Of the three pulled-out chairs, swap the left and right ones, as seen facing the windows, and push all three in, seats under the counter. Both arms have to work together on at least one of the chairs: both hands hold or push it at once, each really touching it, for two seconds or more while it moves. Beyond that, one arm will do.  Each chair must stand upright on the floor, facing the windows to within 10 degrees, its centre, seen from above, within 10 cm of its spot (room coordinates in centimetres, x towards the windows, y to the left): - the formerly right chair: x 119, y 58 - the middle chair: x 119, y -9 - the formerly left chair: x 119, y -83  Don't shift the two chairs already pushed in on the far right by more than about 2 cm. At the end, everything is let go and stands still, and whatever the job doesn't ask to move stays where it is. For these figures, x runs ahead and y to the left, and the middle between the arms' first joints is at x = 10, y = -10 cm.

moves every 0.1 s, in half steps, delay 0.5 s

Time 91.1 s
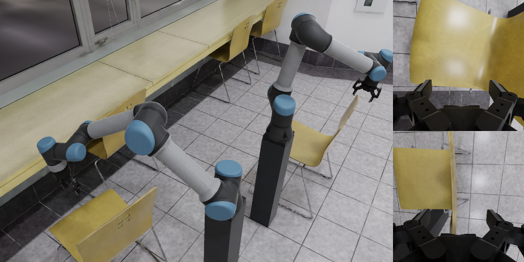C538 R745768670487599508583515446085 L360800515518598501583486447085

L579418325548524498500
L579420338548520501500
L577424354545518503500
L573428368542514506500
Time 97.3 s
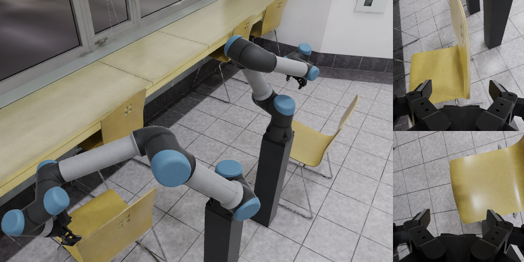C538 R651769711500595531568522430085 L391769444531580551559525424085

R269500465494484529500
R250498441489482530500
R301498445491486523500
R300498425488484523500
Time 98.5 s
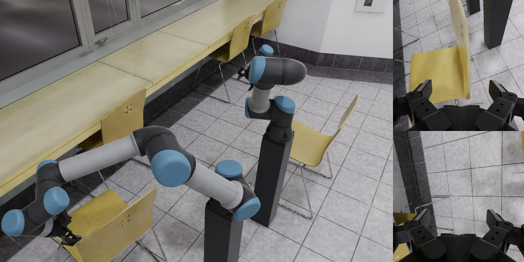C538 R573769705464591523569542441085 L391769444531580551559525424085

R443498422488492508500
R465498451493494504500
R479498470494496502500
R490500485
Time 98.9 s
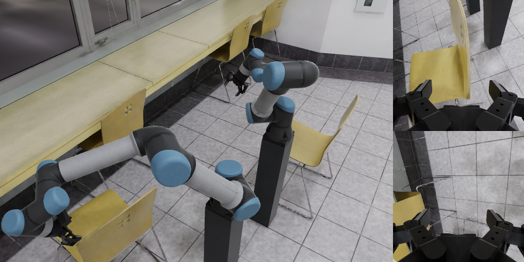C538 R553768688456589513569543442085 L391769444531580551559525424085

R495500491
R497500497
hold
hold
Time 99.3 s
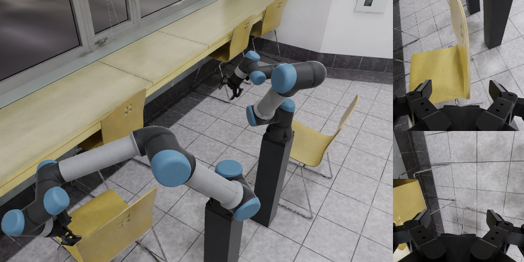C538 R545768678452588507570542442085 L391769444531580551559525424085

hold
hold
R497498500
R486494499
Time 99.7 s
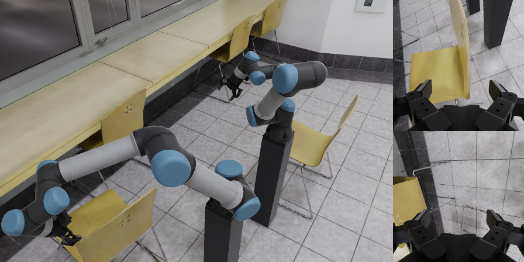C538 R545768677452588505570542442085 L391769444531580551559525424085

R468486496
R445478492498498501500
R419470489497496503500
R391466478497494503500
R362462466495492504500
R332464447493490504500
R304468424491490505500
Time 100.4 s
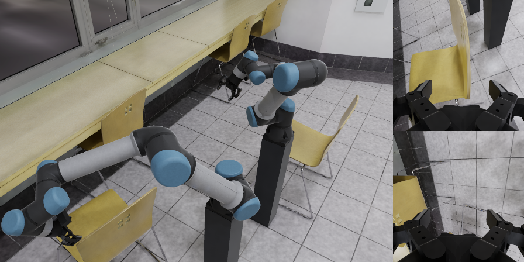C538 R543768676452588505570541442085 L391769444531580551559525424085

R279476392488488508500
R259488354487488509500
R310494376491490508500
R303506340488490508500
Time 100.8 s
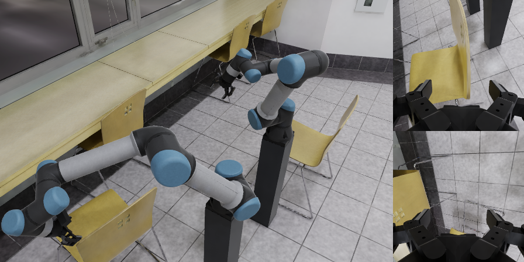C538 R531764674451587502571541442085 L391769444531580551559525424085

R300518300487490509500
R343518332488492508500
R335528286484492509500
R383524334487494506500
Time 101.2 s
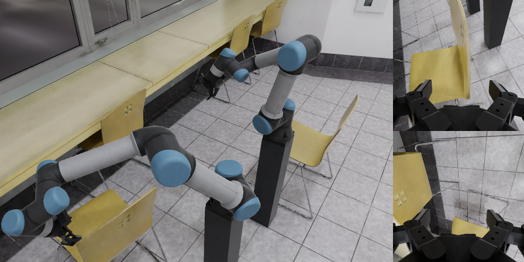C538 R506760663449586495573540444085 L391769444531580551559525424085

R375536283484492506500
R376550232480490507500
R401542273484492506500
R407556226481490506500
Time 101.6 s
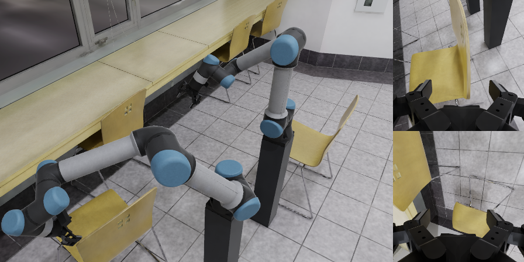C538 R483762643447584489574539445085 L391769444531580551559525424085

R439544293485492505500
R449556250483492504500
R465568213479490503500
R478556265483492502500
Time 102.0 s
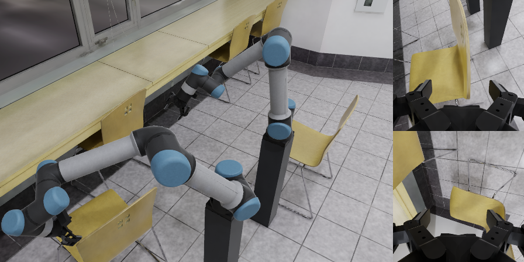C538 R468766618445582481575537445085 L391769444531580551559525424085

R494566237480490501500
R512570233479490500500
R515556288483492502500
R528558288482492500500
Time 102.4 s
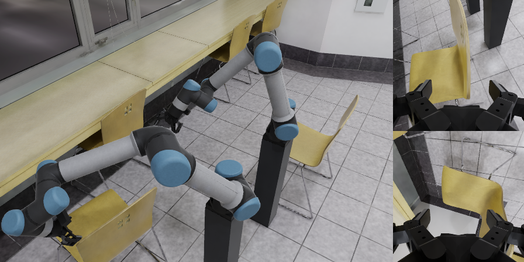C538 R459772589445579474576535445085 L391769444531580551559525424085

R536556304484494500500
R539552323486494499500
R534542359489496499500
R525528404492496499500
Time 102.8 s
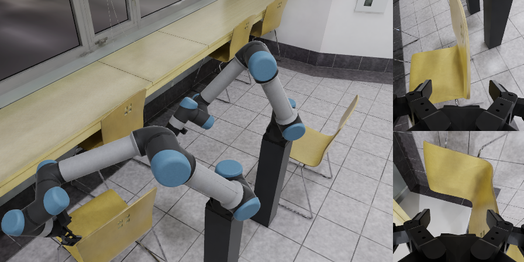C538 R457780558446576465578530445085 L391769444531580551559525424085

R515516444
R508508472
R502504487
R502502496
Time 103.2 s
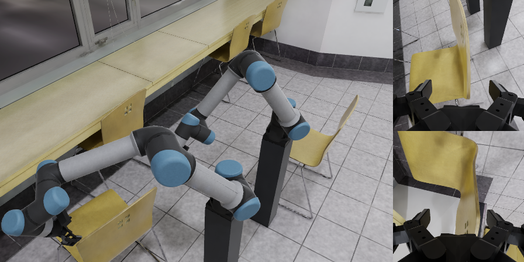C538 R461787534447574458580526446085 L391769444531580551559525424085

hold
hold
hold
hold
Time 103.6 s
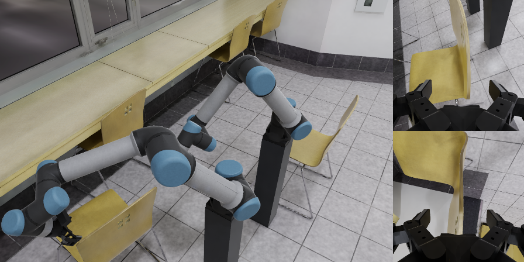C538 R463789525448573455581524446085 L391769444531580551559525424085

hold
hold
hold
hold
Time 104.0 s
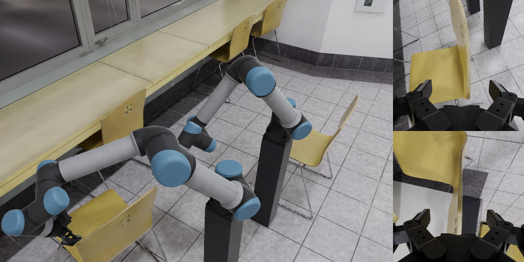C538 R463789524448573455581525446085 L391769444531580551559525424085

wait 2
R476526481
R439582445
R420612426
R431602433
R451576450
R474546470
R488524484
R495510491
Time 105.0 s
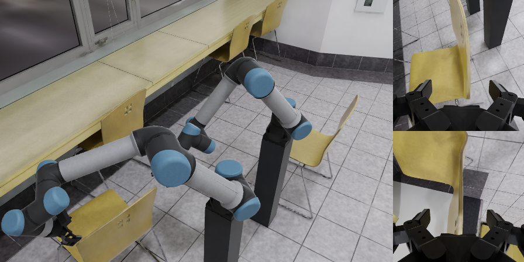C538 R461793522448573455581524446085 L391769444531580551559525424085

hold
R504494502
R504492505
R505490506
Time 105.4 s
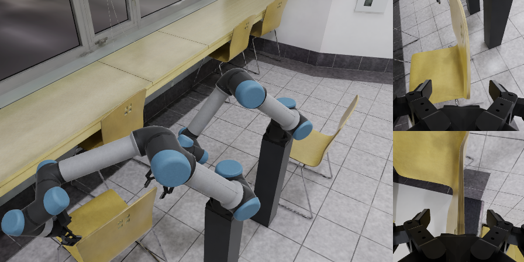C538 R453803516448573455581524446085 L391769444531580551559525424085

R504490505
R504492505
R501494504
R500496503
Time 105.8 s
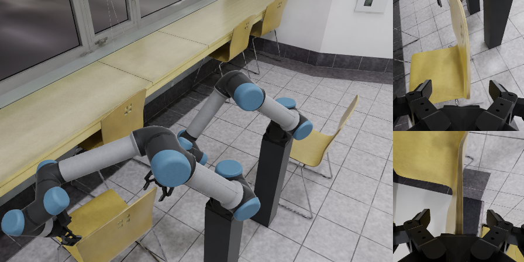C538 R453805514448573455581525446085 L391769444531580551559525424085

hold
hold
hold
hold
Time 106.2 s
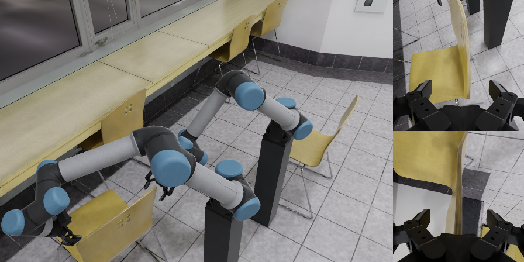C538 R453804515448573455581524446085 L391769444531580551559525424085

hold
hold
hold
hold
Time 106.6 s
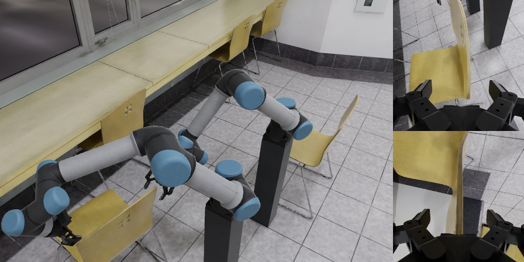C538 R453804515448573455581525446085 L391769444531580551559525424085

hold
R500504500
R500504500
hold
R502502499500500500460
R502502499500500500460
R502500499500500500460
hold
R500500500500500500460
R500500500500500500460
R500500500500500500460
R500500500500500500460
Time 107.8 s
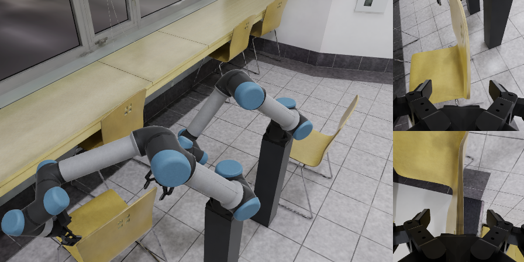C538 R453804515448573455581525446079 L391769444531580551559525424085

R500500500500500500462
R500500500500500500475
R500500500500500500489
R500498500500500500490
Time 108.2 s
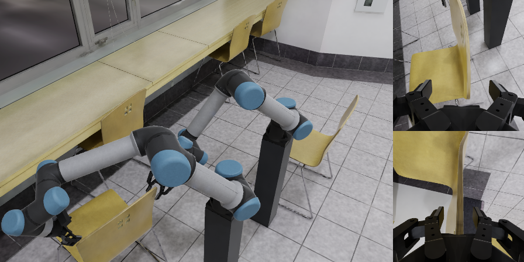C538 R453804515448573455581525446041 L391769444531580551559525424085

R500498500500500500490
hold
hold
hold
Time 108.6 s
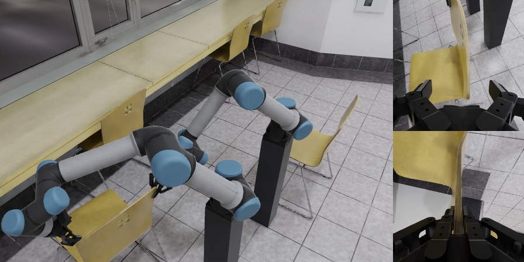C538 R453804515448573455581524446010 L391769444531580551559525424085

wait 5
R500488500
R500478500
R501478513 L497512500502500496500
R498478525501496502490 L494522502505500493500
R496478535500494503490 L490534504506500489500
R494478542500492503490 L488542505509500486500
R493478546498492504490 L488546505511500485500
R493478543498492504490 L488544505511500485500
R491478545498492504490 L490546506511500485500
R490478543498492504490 L491548508509500486500
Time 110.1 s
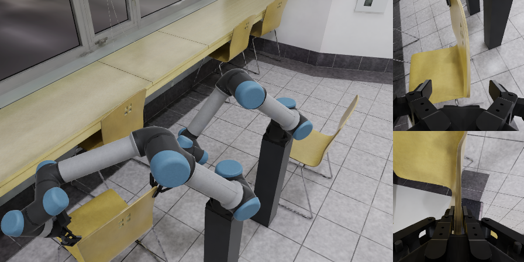C538 R454804516449574456581524447010 L391769444532579552560525424085

R490478546498492504490 L491550508509500486500
R490478546498490504490 L492550509509500486500
R488478547498490504490 L491552511509502486500
R488478547497490505490 L491552511509502486500
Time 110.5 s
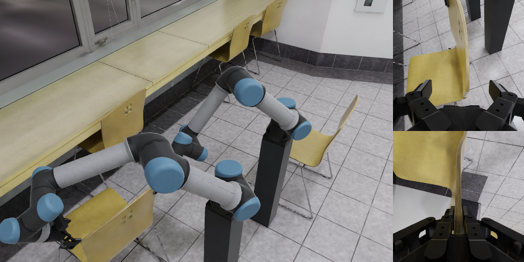C538 R454804521451574454583524449010 L390774445536575555561525425085

R489478536497494505490 L492542509509502489500
R489478536497494505490 L494542511508500491500
R488478535498494504490 L495542512508500491500
R486478539498492504490 L495546512508500491500
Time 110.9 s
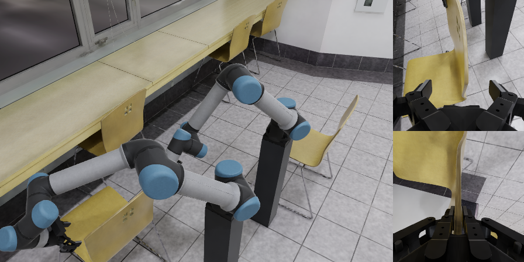C538 R454804527453574453585523452010 L389779445540571558563524426085

R486478542498492504490 L495548512509500489500
R486478544498492504490 L495550512509500489500
R486478544498492504490 L496552514511500488500
R487478537500494506490 L496544511508502491500
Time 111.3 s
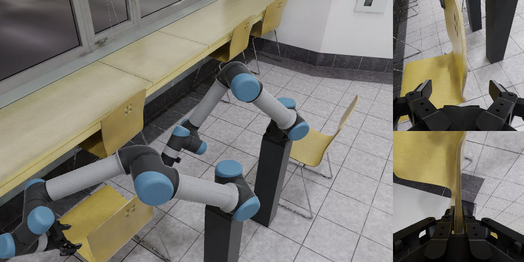C538 R454804532454574451586523455010 L388784446544567560563524427085

R488480526498496507490 L499544514508502491500
R489484518498496507490 L500544516508502491500
R489486509497498505490 L502546517508500491500
R491488505 L501548520508500491500
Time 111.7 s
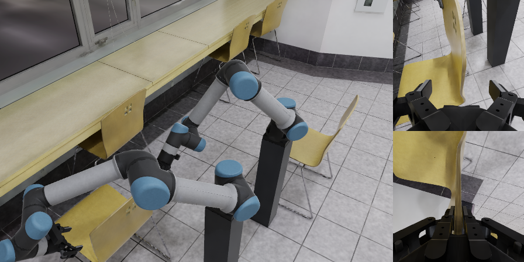C538 R453804536456574449588523458010 L387789448546563562565524428085

R491488502 L503548519508500491500
R493490501 L503546519508500491500
R493492501 L503544519506500492500
R493492501 L502534514505500493500
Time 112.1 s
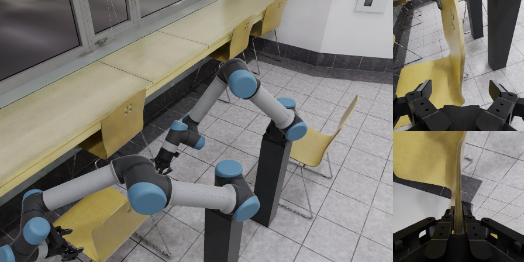C538 R453804540457574448589523460010 L387794449549560564565524428085

R493492501 L502532514505502493500
R493492501 L502530511503502495500
R493492501 L502528511505502496500
R493492501 L502528511505500496500
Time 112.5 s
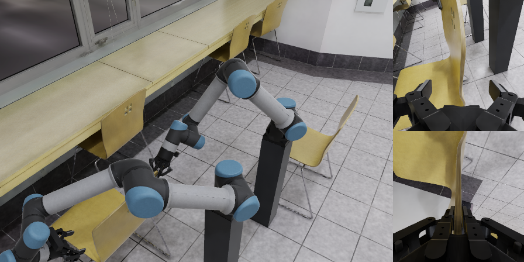C538 R453804540457574448589523460010 L387799451551556566566524429085

R493492501 L502526511505500496500
R493492501 L502526511505500496500
R493492501 L502524511503500495500
R493492501 L502522509
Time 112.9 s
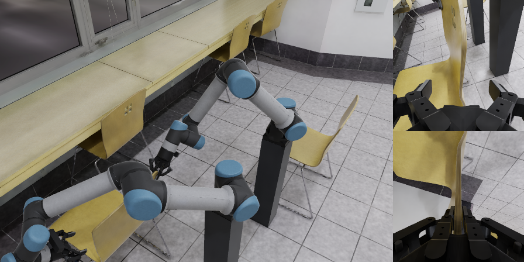C538 R453804540457573448589523460010 L387803452552553567567523429085

R493492501 L502520509
R493492501 L502520509503500497500
R493492501 L501518507
R493492501 L501518507503500497500
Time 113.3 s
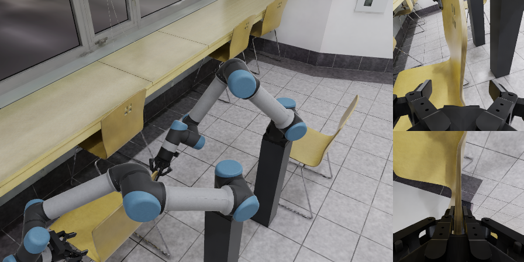C538 R453804540457573448589523460010 L387805453553552567567524430085

R493492501 L501516507
R493492501 L501514507
R493492501 L502514506503502497500
R493492501 L502514506
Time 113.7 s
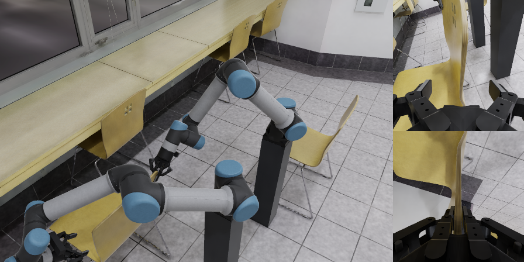C538 R453804540457573448589523460010 L388807454553550568567523430085

R493492501 L502514506
R493492501 L501512504
R493492501 L501512504502500496500
R493492501 L500512506
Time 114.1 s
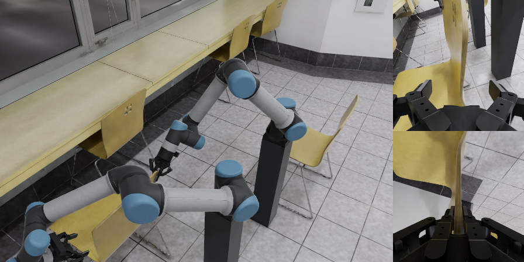C538 R453804540457573448589523460010 L388809455554550568567524430085

R493492501 L501512507
R493492501 L501512507
R493492501 L502512506
R493492501 L501510504
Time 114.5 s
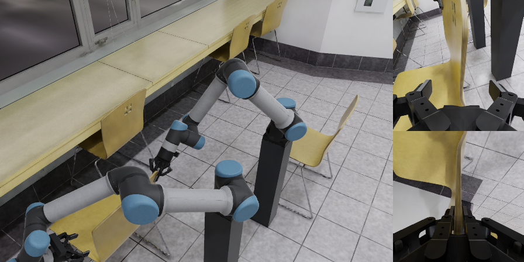C538 R453804540457573448589523460010 L388810455554549568567524430085

R493492501 L501510504
R493492501 L503510503
R493492501 L503508503
R493492501 L503508503
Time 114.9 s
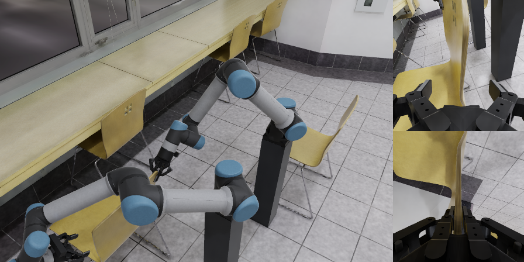C538 R453804540457573448589523460010 L388810455555548569568523430085

R493492501 L501506502
R493492501
R493492501
R493492501
R493492501
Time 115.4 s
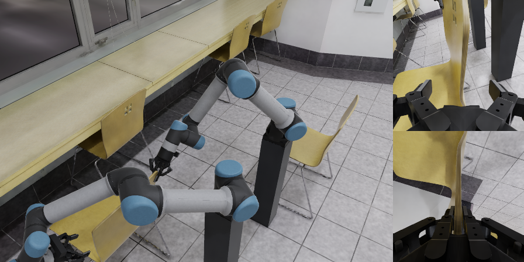C538 R453804540457573448589523460010 L388811456555548569568523430085

R493492501
R493492501
R493492501
R493492501
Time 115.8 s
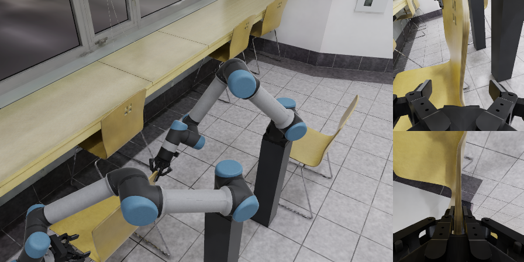C538 R453804540457573448589523460010 L388812456555547569568523430085

R493492501 L504504507
R493492501 L516520528
R493492501 L536538554
R493492501 L558550576
R493492501 L572554586
R493492501 L570546577
R493492501 L553530558
R493492501 L534516536
R493492501 L520506520
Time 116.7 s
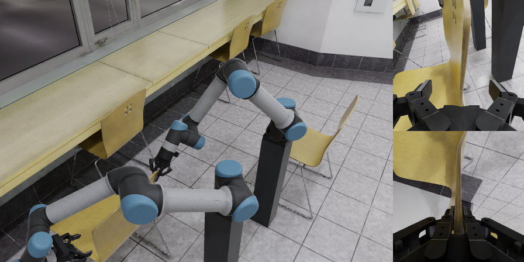C538 R453804540457573448589523460010 L390815459555547569568523430085

R493492501 L509500511
R493492501 L504496505
R493492501 L498494501
R493492501 L496494498
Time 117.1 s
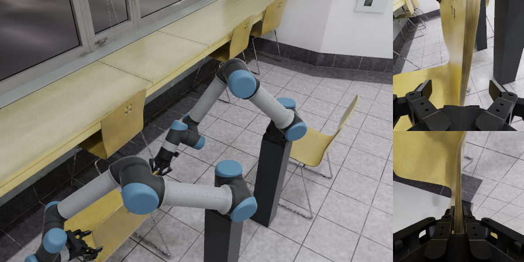C538 R453804540457573448589523460010 L398821468555547569568523430085

R493492501 L496496495
R493492501 L496498495
R493492501 L496500495
R493492501 L497500497
